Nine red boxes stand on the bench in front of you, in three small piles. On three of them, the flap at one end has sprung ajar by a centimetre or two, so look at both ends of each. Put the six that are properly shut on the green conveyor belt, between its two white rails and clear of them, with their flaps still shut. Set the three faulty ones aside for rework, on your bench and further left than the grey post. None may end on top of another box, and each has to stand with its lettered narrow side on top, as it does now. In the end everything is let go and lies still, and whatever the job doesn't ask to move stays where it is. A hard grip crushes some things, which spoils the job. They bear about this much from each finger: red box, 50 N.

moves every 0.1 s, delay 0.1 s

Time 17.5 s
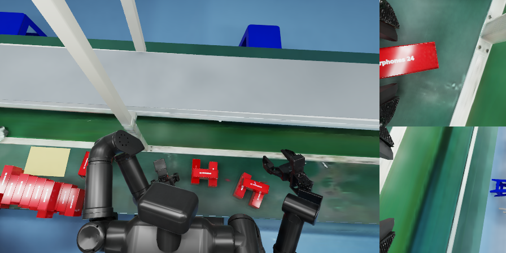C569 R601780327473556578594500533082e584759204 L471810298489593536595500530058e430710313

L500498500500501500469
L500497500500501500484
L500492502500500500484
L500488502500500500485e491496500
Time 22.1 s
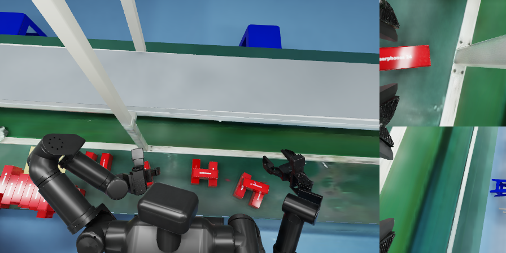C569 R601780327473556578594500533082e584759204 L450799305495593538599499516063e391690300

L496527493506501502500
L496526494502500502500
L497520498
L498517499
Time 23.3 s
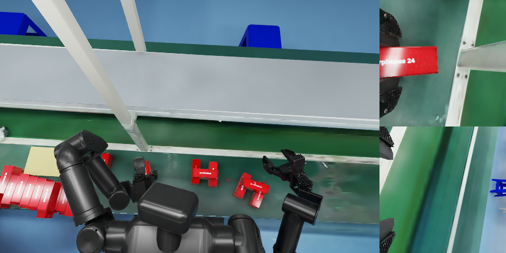C569 R601780327473556578594500533082e584759204 L448806304494590543599500515041e400700307

L500487503
L500495502
hold
hold
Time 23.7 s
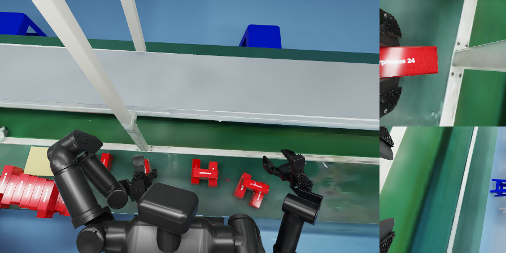C569 R601780327473556578594500533082e584759204 L448803305494590544599500515041e394695303

L483499503
L466499507500501500490
L447499516500502501490
L439497523500503501490e447454438
L439493539501503502490e462455441
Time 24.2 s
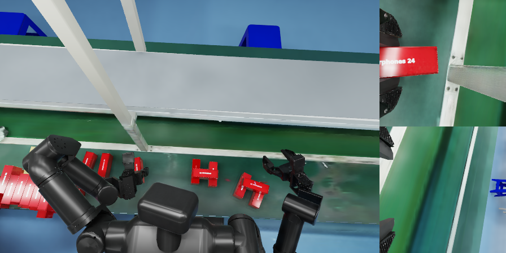C569 R601780327473556578594500533082e584759204 L435803309497591542600499509041e384686294

L447491550502505501490
L461491562503508501490
L470495566502509501490
L479499569502511501490e510498511
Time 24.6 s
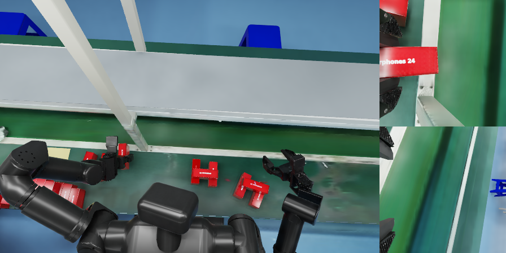C569 R601780327473556578594500533082e584759204 L418802329501590543600499499041e377672281

L482503568501512501490e511507518
L481508565501513500490
L477509562501513501490
L477513547500509502490
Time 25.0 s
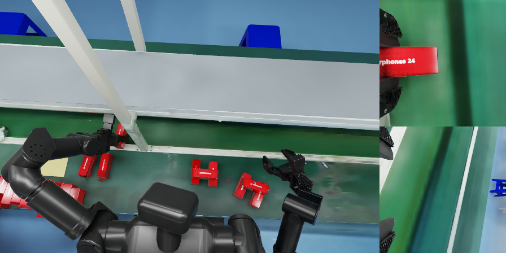C569 R601780327473556578594500533082e584759204 L411803356510590543598498481041e382673288

L482515535500506501490e508522518
L490518517e502521511
L496518507
L501512501500500500524
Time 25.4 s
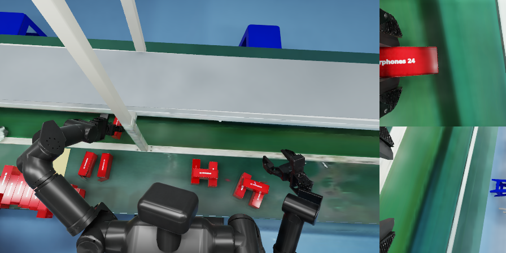C569 R601780327473556578594500533082e584759204 L405810368512590542597499474040e386680295

L501505501500500500524
L500501502501500500521
L500501500500500501510
L499501499
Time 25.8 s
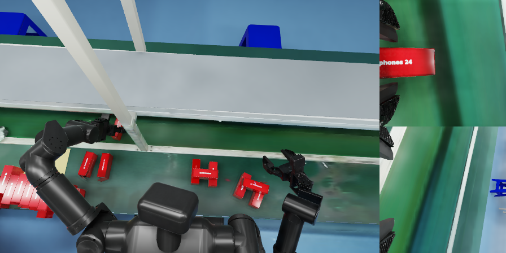C569 R601780327473556578594500533082e584759204 L406811369512590543597500474062e386682296

hold
hold
hold
R485499493499495500500 L496493484
R470499486498491499500 L493486469
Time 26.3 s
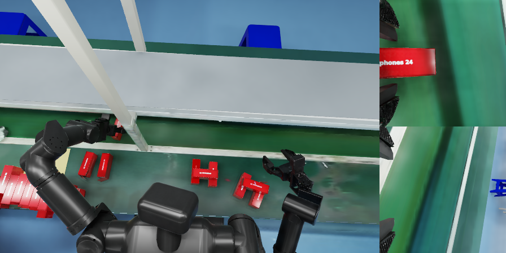C569 R599780326471557577594500535082e585758203 L405811366511590542596500474064e384680292

R454498479497482498495 L488479454
R445498474496475498495 L487473447e464479445
R450499475495472496492 L489476454e470484448
R456500478495471496494 L493481466
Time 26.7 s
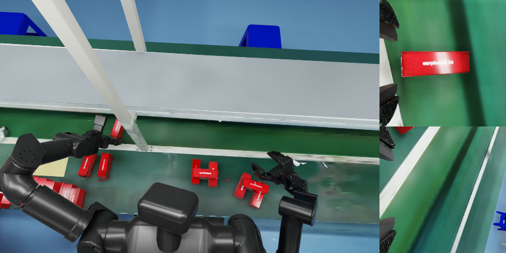C569 R581779319454561565581499558079e588753200 L400804348511590541596500474064e375674280

R460500480496471496493 L495489484
R463501481496471495495 L497496495
R462501480496471495493 L499498501
R460501479497471495495
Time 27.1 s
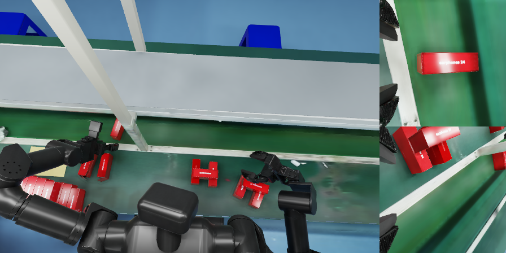C569 R564778311436567537549499587072e599744204 L399800342511590542597500474064e371671272

R454500477498472495494
R448498474498474495495
R453498477499481496500
R463498482500487498500
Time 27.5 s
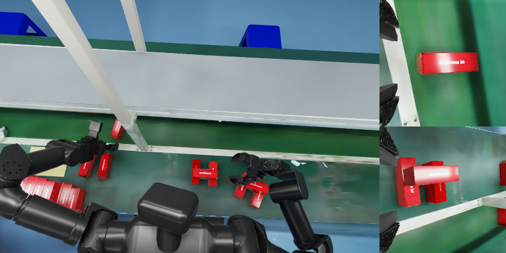C569 R543778301433574508512500599065e608737214 L399800342511590542597500474064e371671272

R481499490500494499500
R494499496
hold
hold
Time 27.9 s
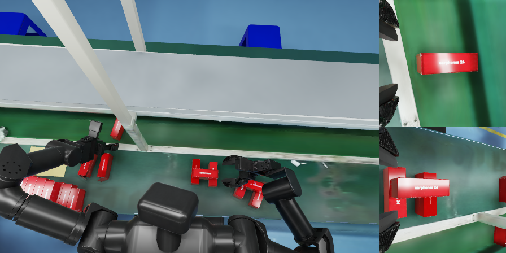C569 R539777299433574504507500600064e610735217 L399800342511590542597500474064e371671272

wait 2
R485502501
R470505501
R459516497
R458527497
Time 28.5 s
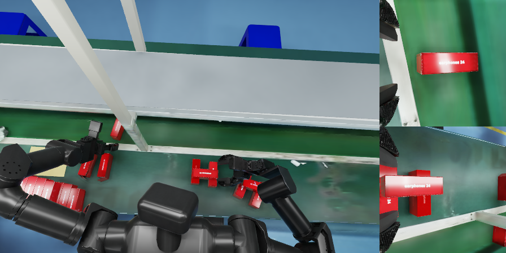C569 R529780301433574506508499600064e610736222 L399800342511590542597500474064e371671272

R469531495
R482530497
R491525499
R495519499
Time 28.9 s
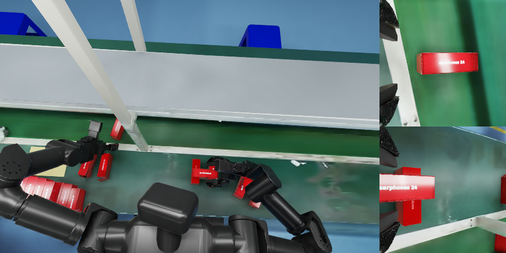C569 R521791300433574505507499600064e610738228 L399800342511590542597500474064e371671272

R498509499500500501462
R499502500500500500462
R500499500500500500469
R500497500500500500486
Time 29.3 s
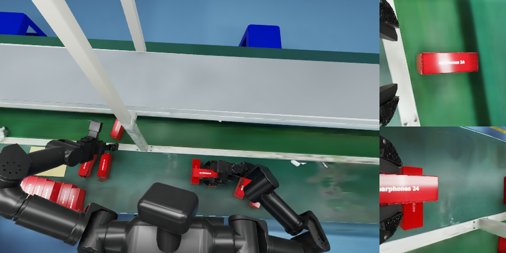C569 R520794300433574505507500600040e609739228 L399800342511590542597500474064e371671272

R500492500500500500488
R499487500500500500487
R499482501500500500487
R499480500
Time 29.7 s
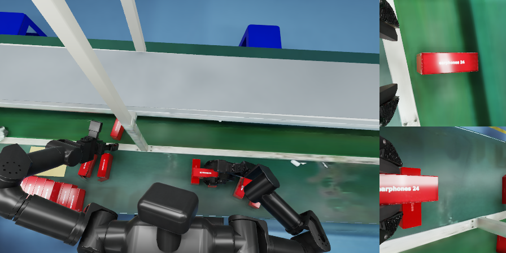C569 R520791300433574505507500600040e609739228 L399800342511590542597500474064e371671272

R500487501
R500494501
hold
hold
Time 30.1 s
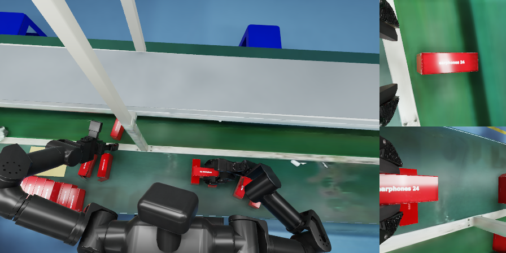C569 R520787300433574505507500600040e608740232 L399800342511590542597500474064e371671272

hold
R491499516
R483499532500502501490
R474501549501505501490
R468504557500506500490
R465511559500509500490
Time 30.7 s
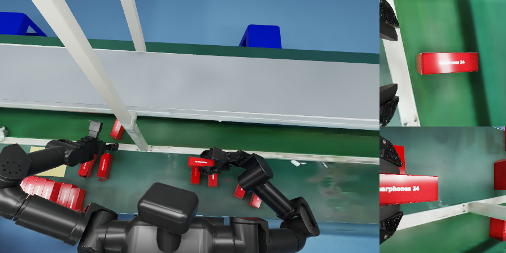C569 R513787315433574508512500599040e603747243 L399800342511590542597500474064e371671272

R464517557500512500490
R463525552499516500490
R463529550499519500490
R463531547499522500490
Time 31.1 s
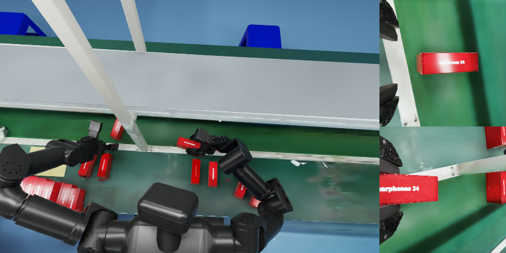C569 R497796342437573525536499593040e581759262 L399800342511590542597500474064e371671272

R464530548499525500490
R470526538499519500490
R478522529498512500490
R490520518499506500490
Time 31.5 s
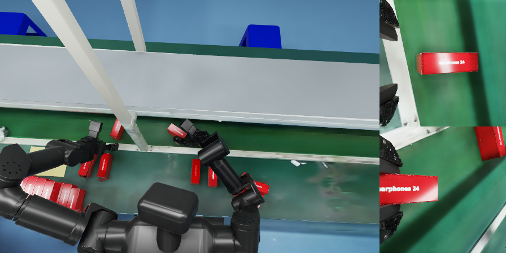C569 R486805357445574540559500581040e562766267 L399800342511590542597500474064e371671272

R496518508
R501513502500501499525
R500506500500500499525e505497503
R499502500500500500522e506497504
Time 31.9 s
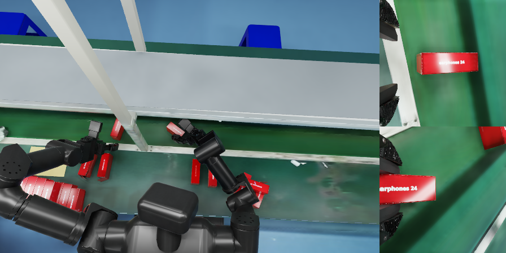C569 R484811361446574541561500579048e557767268 L399800342511590542597500474064e371671272

R502501501500500499510
hold
hold
hold
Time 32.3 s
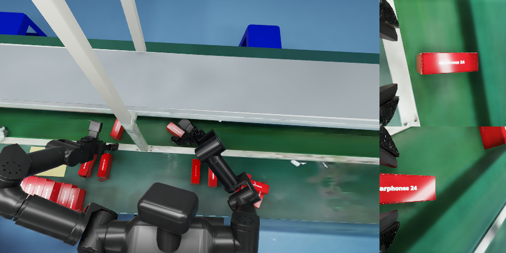C569 R485811361447574541561500579064e559766268 L399800342511590542597500474064e371671272

hold
hold
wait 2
R513498491
R526496482
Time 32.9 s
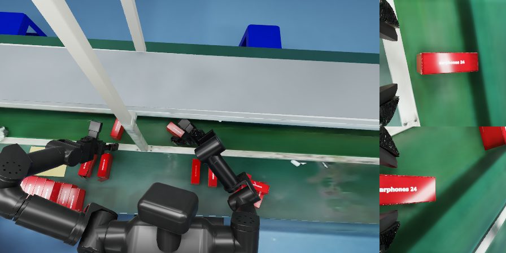C569 R485811360447574541561500579064e560766268 L399800342511590542597500474064e371671272

R539492471499500499500
R543488464498499498500
R533487470498500496500
R520489477497500495500
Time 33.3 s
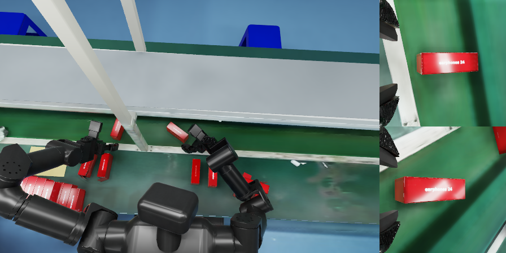C569 R500808348450577539561500579064e571766260 L399800342511590542597500474064e371671272

R509491483497500496500
R506493488498501497500
R502493490498502497500
R502493491498502497500
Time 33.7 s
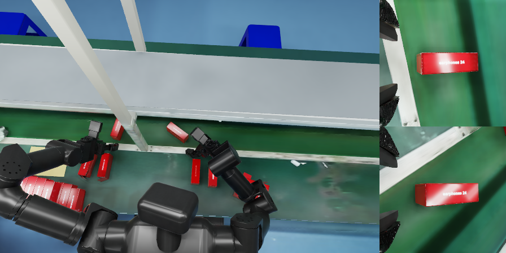C569 R505806341455582536563500578064e575764260 L399800342511590542597500474064e371671272

R502492490498503496500
R509491493497506494500e528464533
R511488491496509493500e521466533
R512485487495510492500e514471529
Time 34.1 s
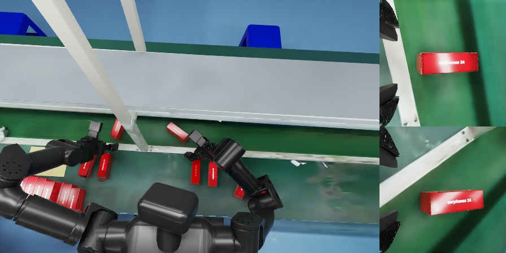C569 R504805337458584534564501577064e580759266 L399800342511590542597500474064e371671272

R512483483494513492500e506479524
R513482481493515491500e508478522
R514480476491520491500e515473520
R516481472489524489500e518470517
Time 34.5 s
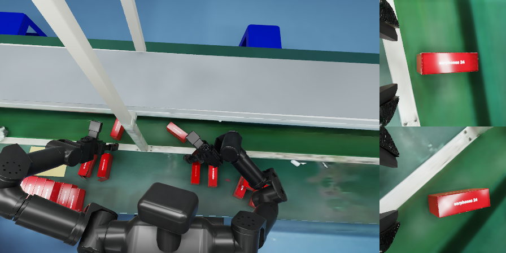C569 R504802332466588534571501570064e583753271 L399800342511590542597500474064e371671272

R519484467487528488500e518473512
R519488463487528488500e519472510
R512489462490524492500
R505487465492521496500
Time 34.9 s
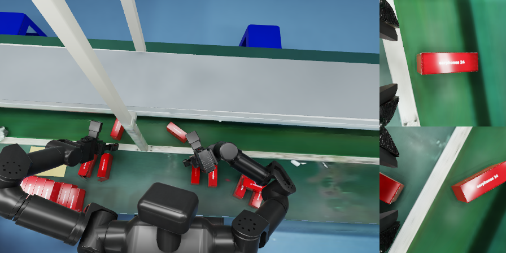C569 R509795318489596526594501535064e591739277 L399800342511590542597500474064e371671272

R504484463493520497500e518448517
R506483460494519497500e513448516
R505485462496514498500
R504487468498510499500
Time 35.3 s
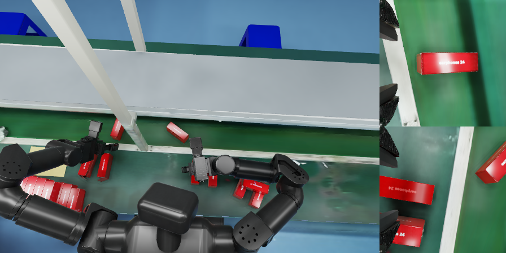C569 R510789305498598519600500510064e596724281 L399800342511590542597500474064e371671272

R502492481499505500500
R501497493
hold
Re500495502
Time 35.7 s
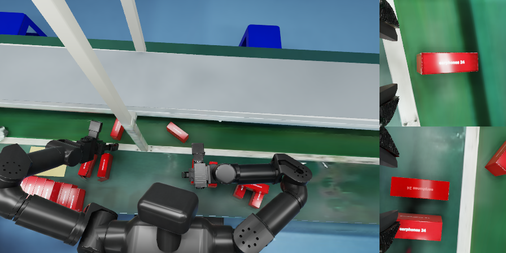C569 R511787299499598518600500503064e597719282 L399800342511590542597500474064e371671272

Re500495502
hold
hold
hold
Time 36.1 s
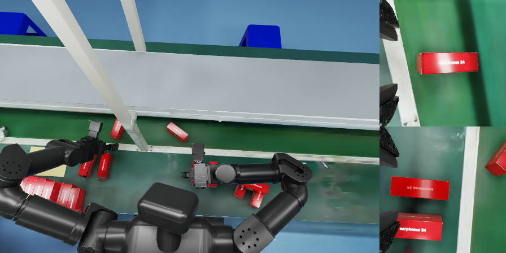C569 R511787299499598518600500503064e597718282 L399800342511590542597500474064e371671272

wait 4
R498511507504500500500
R496521515508500500500
R498531512512500500500
R501535509515500501500e498514496
R502534499513499501500e499514495
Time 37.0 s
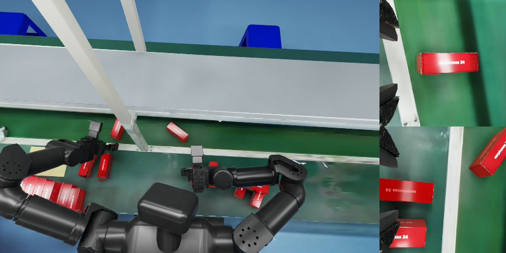C569 R510795306499594535600501503064e596723282 L399800342511590542597500474064e371671272

R504529497513499500500
R502526496508500500500
R503527496503500499500
R501520501
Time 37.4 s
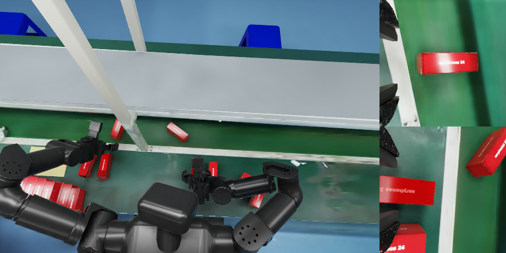C569 R510805306498587550600501504064e596729279 L399800342511590542597500474064e371671272

R502517500
R501508501500500500462
R501502501500500500462
R500499501500500500469e497495505
